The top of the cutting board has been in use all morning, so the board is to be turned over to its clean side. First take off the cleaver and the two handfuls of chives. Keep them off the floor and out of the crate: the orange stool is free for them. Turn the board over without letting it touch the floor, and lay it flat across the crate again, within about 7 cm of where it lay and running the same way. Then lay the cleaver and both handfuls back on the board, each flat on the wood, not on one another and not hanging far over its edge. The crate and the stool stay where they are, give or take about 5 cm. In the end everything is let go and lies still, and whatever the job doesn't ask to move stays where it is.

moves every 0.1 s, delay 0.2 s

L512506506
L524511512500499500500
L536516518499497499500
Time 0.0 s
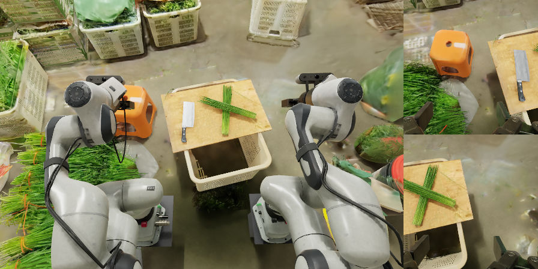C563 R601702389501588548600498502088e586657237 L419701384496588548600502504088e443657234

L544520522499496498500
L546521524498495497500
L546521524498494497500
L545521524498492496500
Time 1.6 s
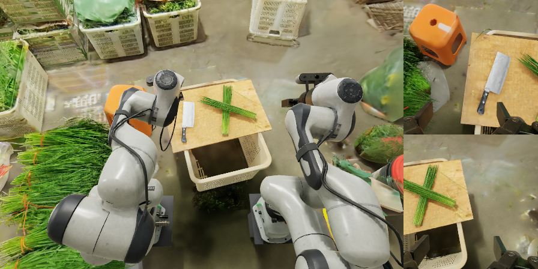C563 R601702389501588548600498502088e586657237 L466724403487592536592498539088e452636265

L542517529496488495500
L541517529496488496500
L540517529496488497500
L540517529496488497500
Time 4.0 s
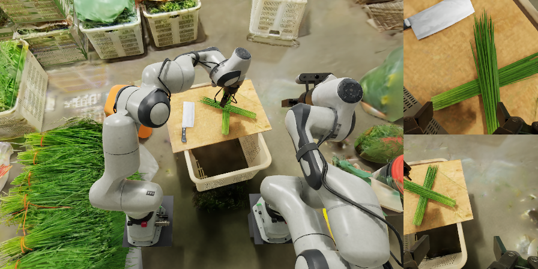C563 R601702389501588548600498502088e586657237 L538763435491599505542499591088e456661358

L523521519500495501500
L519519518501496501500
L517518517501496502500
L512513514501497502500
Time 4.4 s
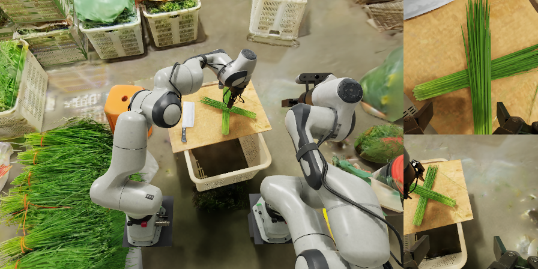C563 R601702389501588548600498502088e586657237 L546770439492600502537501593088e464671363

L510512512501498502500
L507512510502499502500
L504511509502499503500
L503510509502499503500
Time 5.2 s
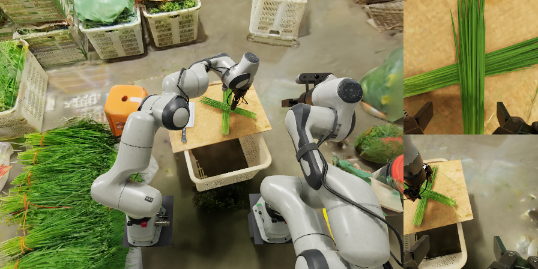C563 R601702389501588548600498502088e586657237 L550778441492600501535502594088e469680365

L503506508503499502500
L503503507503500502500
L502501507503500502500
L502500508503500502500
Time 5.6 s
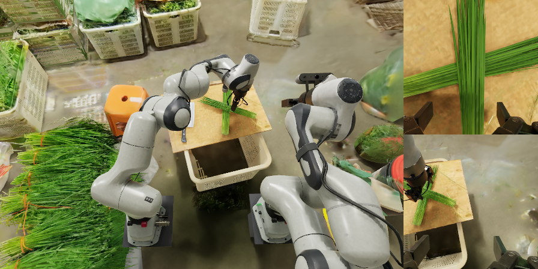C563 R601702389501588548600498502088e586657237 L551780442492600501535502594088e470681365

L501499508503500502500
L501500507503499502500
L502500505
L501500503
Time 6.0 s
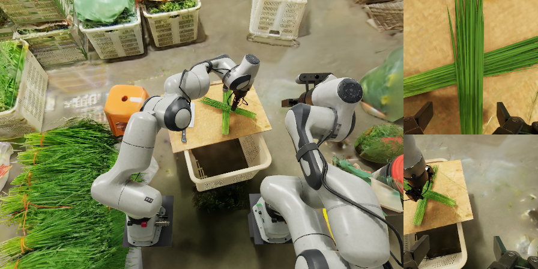C563 R601702389501588548600498502088e586657237 L551780443491600502535501594088e471682365

hold
hold
L498500500
hold
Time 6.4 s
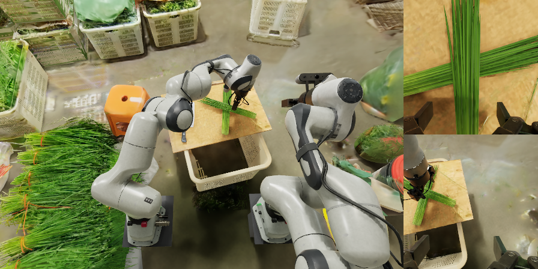C563 R601702389501588548600498502088e586657237 L552780444490599504535500594088e472682365

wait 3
L500512499
L500522499
L501523499
L503525500
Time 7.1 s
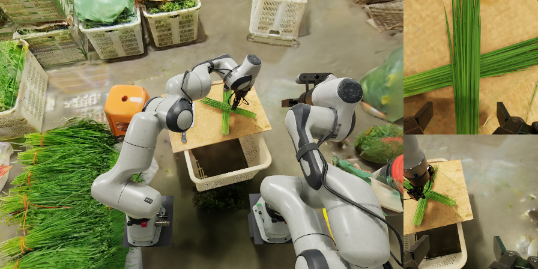C563 R601702389501588548600498502088e586657237 L551782443489599503534501594088e472683365

L504523501
L504520502
L504516503
L504511504
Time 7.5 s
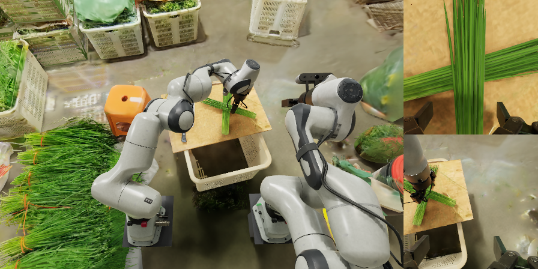C563 R601702389501588548600498502088e586657237 L551789442489599502534502594088e473686366

L504509504
L504508504
L504509504
L504510504
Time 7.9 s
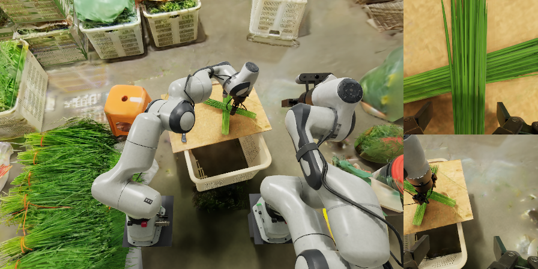C563 R601702389501588548600498502088e586657237 L551792442489599502534502594088e473688366

L504511503
L504508503
L504505503
L504502504
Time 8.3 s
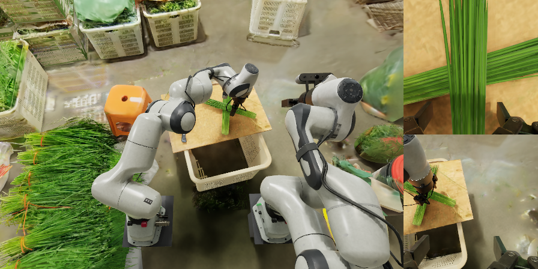C563 R601702389501588548600498502088e586657237 L551795442489599502534502594088e473689366

L504500504
L503500503
L502501502
hold
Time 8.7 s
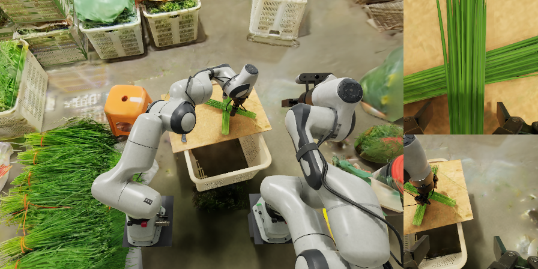C563 R601702389501588548600498502088e586657237 L551796443490599503534501594088e474690366

hold
hold
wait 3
L500500500499500500460
L500500500499500500460
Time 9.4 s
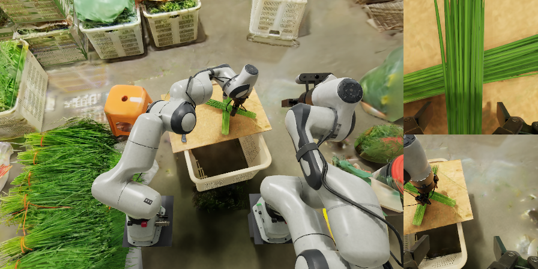C563 R601702389501588548600498502088e586657237 L552796443490599503534500594088e474690366

L500500499499500500460
L500500498499500500460
L500499498499500500460
L500499498499500500460
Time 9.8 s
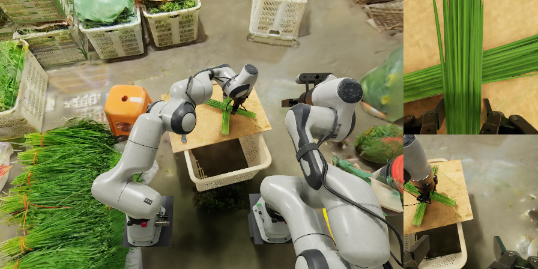C563 R601702389501588548600498502088e586657237 L552796444490599504534500594045e474690366

L500499498499500500460
L500499498499500500460
L500499498499500500460
L500499498
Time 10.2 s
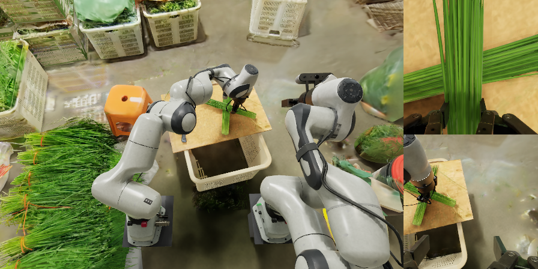C563 R601702389501588548600498502088e586657237 L552796444490599504534500594042e474690366

L500499498
L500500498
hold
L498486498
L496473498
L485465500
L474458502
L461461503500502499490
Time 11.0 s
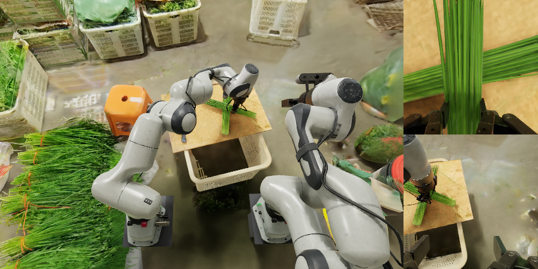C563 R601702389501588548600498502088e586657237 L551794444490599503533501594042e473688366

L450468501500503499490
L443477498499505499490
L443484496500507499490
L444490495500509499490
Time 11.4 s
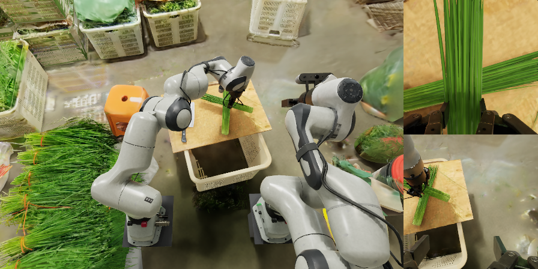C563 R601702389501588548600498502088e586657237 L541785448489599503535501594042e467681366

L446492494500511499490
L447493493500513498490
L447493494500515498490
L447493494501516498490
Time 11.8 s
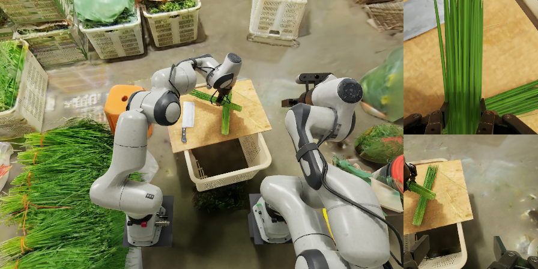C563 R601702389501588548600498502088e586657237 L526784450489599503543502590042e458673366

L447493494501516498490
L447493494501516499490
L447492494501517499490
L447492495501517499490
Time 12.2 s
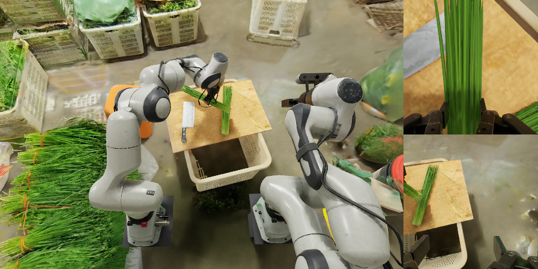C563 R601702389501588548600498502088e586657237 L511785451491599504556502583042e449668365

L448492496502517499490
L448493496502517499490
L448493495502517499490
L448493495502517499490
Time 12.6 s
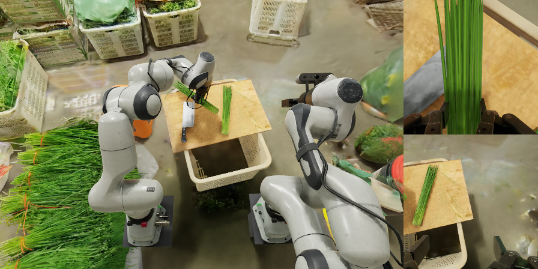C563 R601702389501588548600498502088e586657237 L497785453492600505569502572042e441664363

L448493496502517499490
L448493496502517499490
L449493496502516499490
L449493496503516499490
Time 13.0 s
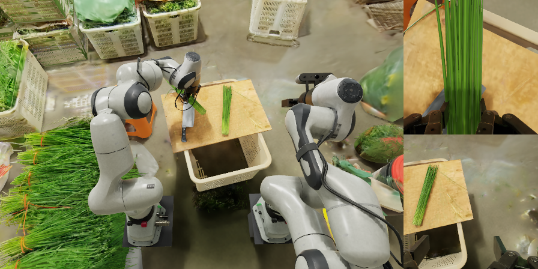C563 R601702389501588548600498502088e586657237 L484786455493600505579502562042e435662362

L450493496503517499490
L450492496503517500490
L450492496502517500490
L451492496503517500490
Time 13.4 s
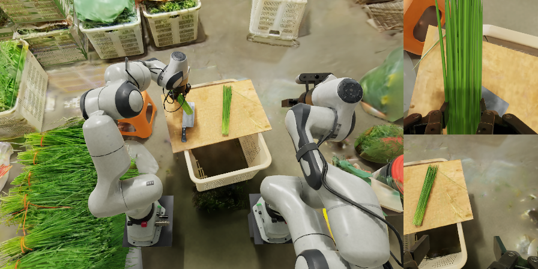C563 R601702389501588548600498502088e586657237 L467786457495600506588501547042e427660360

L451492497503517500490
L451493497503517499490
L451493497503516499490
L452493497503516499490
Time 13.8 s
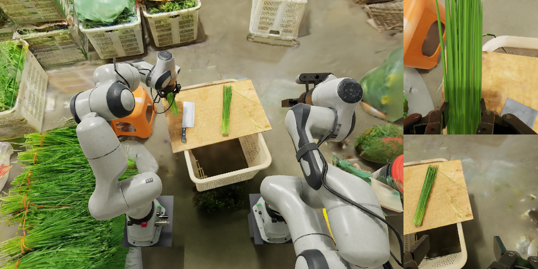C563 R601702389501588548600498502088e586657237 L452787459496600507595501532042e420659358

L453493497502516499490
L454494497502517499490
L455495498502517499490
L456496500502516498490
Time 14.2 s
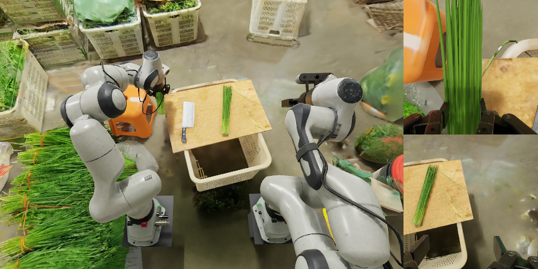C563 R601702389501588548600498502088e586657237 L436787460497600508599502516042e413659356

L457497501502516498490
L458498503503516497490
L458499506503516497490
L458502507503516497490
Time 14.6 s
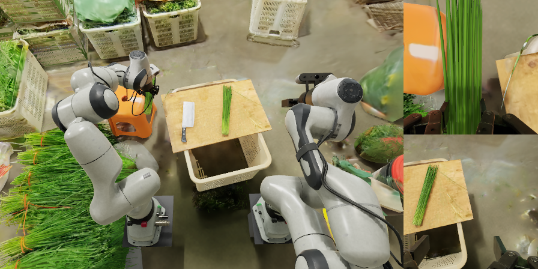C563 R601702389501588548600498502088e586657237 L421786460497600508600503500042e407660353

L459505509502515497490
L460510509502514496490
L460513509502513497490
L462520508502510497490
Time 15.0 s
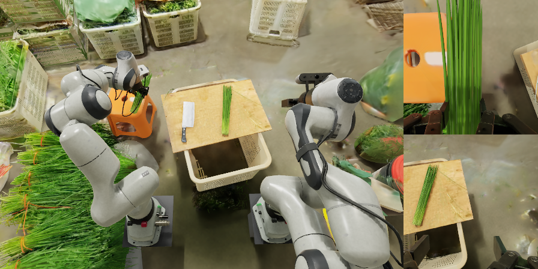C563 R601702389501588548600498502088e586657237 L407788461499600508599502484042e401663352

L464525507502508497490
L469532506501506498490
L474538507502505499490
L483541507502503499490
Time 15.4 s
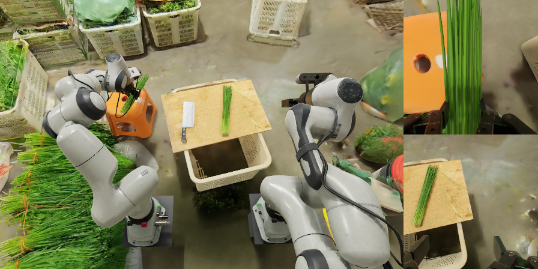C563 R601702389501588548600498502088e586657237 L396795462502600508597500475042e396669354

L490539508503502500490
L495532509503502501490
L497525509504502502490
L497519509504502503490
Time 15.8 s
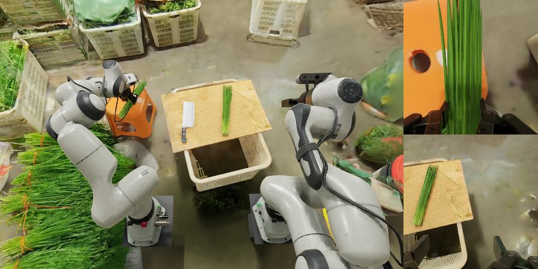C563 R601702389501588548600498502088e586657237 L392808462505600506597497475042e393677357

L496514508504502503490
L495511507503502503490
L495508506503501502490
L495508506503501502490
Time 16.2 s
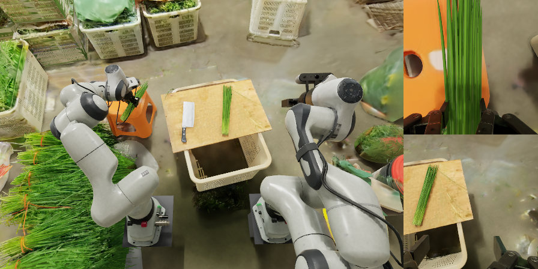C563 R601702389501588548600498502088e586657237 L393814463505600507596497474042e393682359

L495508506503501502490
L495509506503501502490
L496510506504502502490
L496508506504502503490
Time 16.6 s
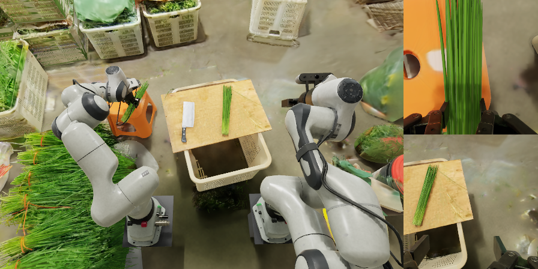C563 R601702389501588548600498502088e586657237 L393816463505600506597497474042e393684360

L496505505504502503490
L496502505503501502490
L497500505503501502490
L497499505503501502490
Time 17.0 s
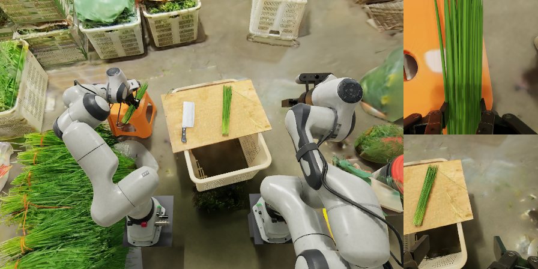C563 R601702389501588548600498502088e586657237 L393819463504600507596498474042e393685360

L497499505503501502490
L497499504502501502490
L498499502
hold
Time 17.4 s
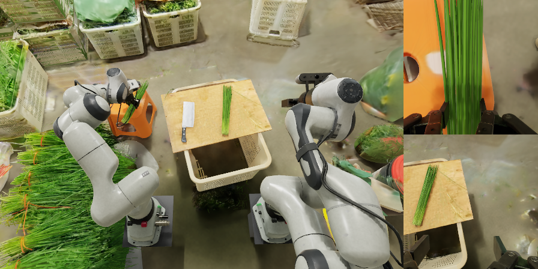C563 R601702389501588548600498502088e586657237 L392819464503600509596499473042e393685360

hold
hold
hold
hold
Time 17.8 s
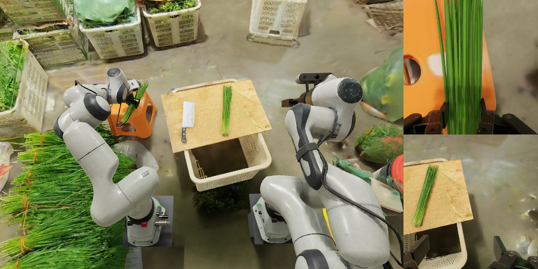C563 R601702389501588548600498502088e586657237 L392819465503600509596500472042e393685361

L500499499500499500517
L500499499500499500517
L500499499500500500517
L500499498500500500511
L500500497
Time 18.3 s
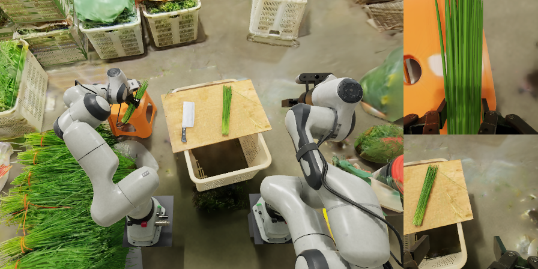C563 R601702389501588548600498502088e586657237 L392818465503599510596500473059e393685360

L500500497
L500500497
L500500497
L500500497
L500500497
L500500497
L500484497
L501468497
L503449496
L507435493
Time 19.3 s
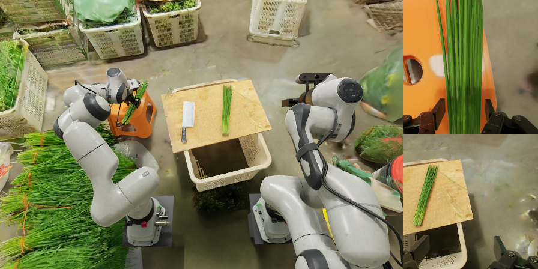C563 R601702389501588548600498502088e586657237 L391817465502599510596501473059e394683360

L518429486498498498500
L526430480497497497500
L533442475497496497500
L537453472497496497500
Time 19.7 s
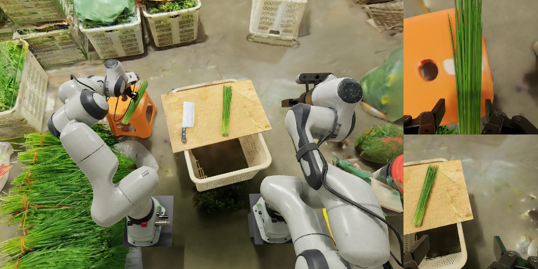C563 R601702389501588548600498502088e586657237 L393798465500599511596503473059e396672355

L540466471497495497500
L542474470497495496500
L543480470497495496500
L544483471497495496500
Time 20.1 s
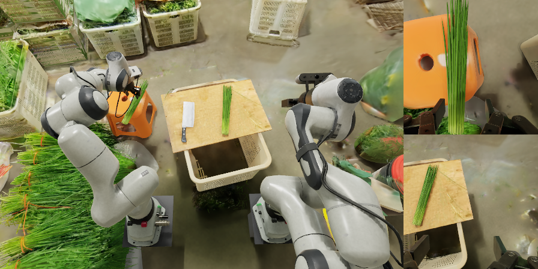C563 R601702389501588548600498502088e586657237 L402786459499600509597503477059e402659350

L544486472498496496500
L545488474498496497500
L546490475499496497500
L547491476499495497500
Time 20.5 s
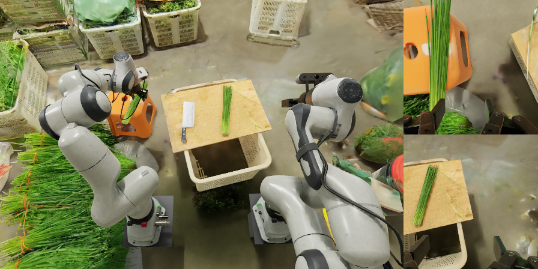C563 R601702389501588548600498502088e586657237 L414782450499600506598502480059e407653346

L548491477499495497500
L548491477499495498500
L548491478500496498500
L548491478500496498500
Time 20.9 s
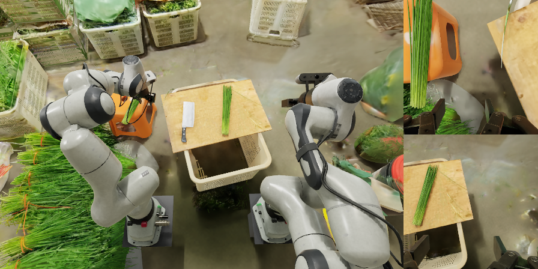C563 R601702389501588548600498502088e586657237 L424782443499600504599501484059e411648343

L548491478500496498500
L547490478500496498500
L547490479500496498500
L547490479500495498500
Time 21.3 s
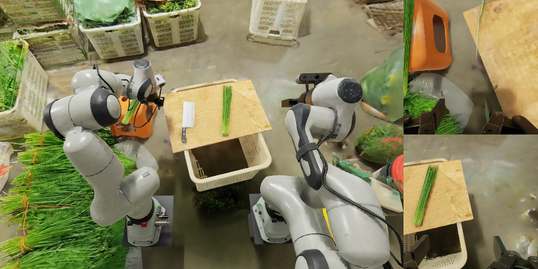C563 R601702389501588548600498502088e586657237 L438781435499600503599502487059e418644340

L547491479500495498500
L547492479500496498500
L547493479499496498500
L547494479499496498500
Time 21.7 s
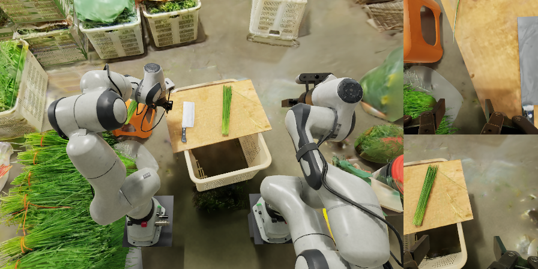C563 R601702389501588548600498502088e586657237 L450780428498600502600502491059e424641337

L548495479500496498500
L548496480500496498500
L536496486500497498500
L533497488500497498500
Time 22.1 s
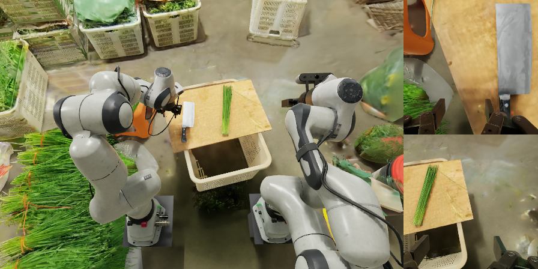C563 R601702389501588548600498502088e586657237 L462781420498600500600502495059e428639336

L530498491500498497500
L530499491500498497500
L526498494501498497500
L524500495501499497500
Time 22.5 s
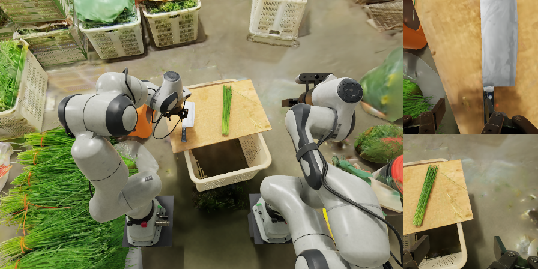C563 R601702389501588548600498502088e586657237 L469782416497600499600503496059e431638335

L522501497501499497500
L520502498
L518502499
L517502500
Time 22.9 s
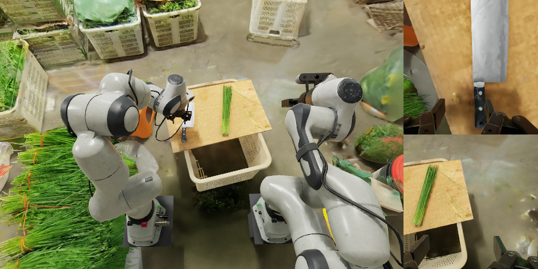C563 R601702389501588548600498502088e586657237 L473783413498600499600502498059e433638335

L516503501
L516504502
L515504503
L513503504
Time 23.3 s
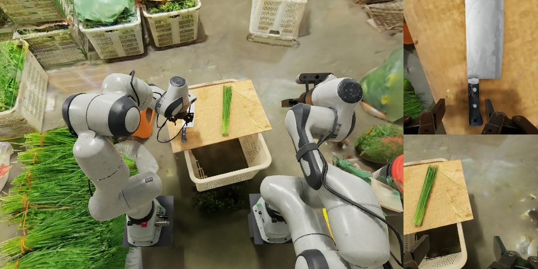C563 R601702389501588548600498502088e586657237 L475784411498600499600502498059e434638335

L511502506
L510502507
L509501507
L509501507
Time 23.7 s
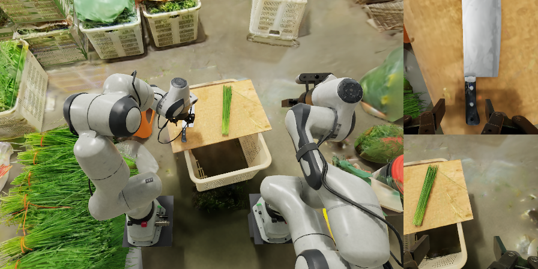C563 R601702389501588548600498502088e586657237 L476784410498600499600502498059e434638336

L509502506
L507502505
L505502505
L503501504
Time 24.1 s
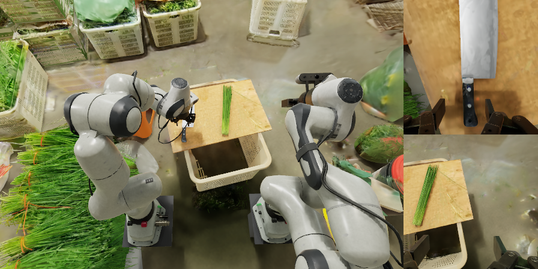C563 R601702389501588548600498502088e586657237 L478785411499600500600501498059e434639336

L501500503
hold
hold
L498499499
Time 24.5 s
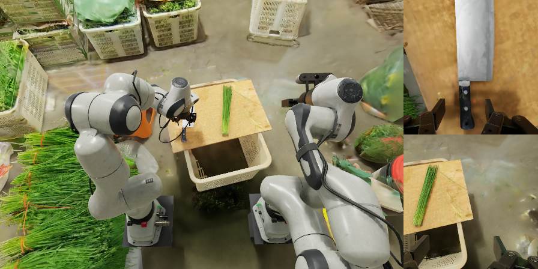C563 R601702389501588548600498502088e586657237 L479785412501600500600499498059e434639337

L498499499
L498499499
L498499499
L498499499
L498499499
L498499499
L498499499
L498510499
L498520500
L499521500
L504526499
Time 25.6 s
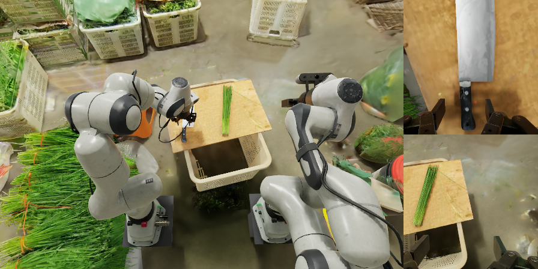C563 R601702389501588548600498502088e586657237 L477786412499600501600501497059e434640338

L507526501500498498500
L508524502500498498500
L508521503500498497500
L508516504
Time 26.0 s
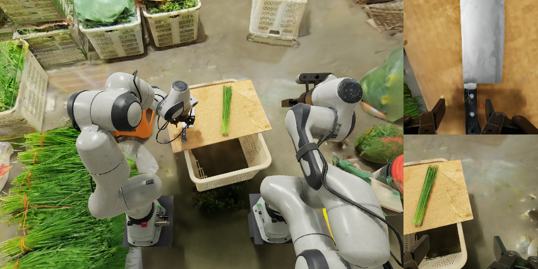C563 R601702389501588548600498502088e586657237 L476792411498600500600502498059e433642342

L507513504
L507512504
L507512503
L508513503
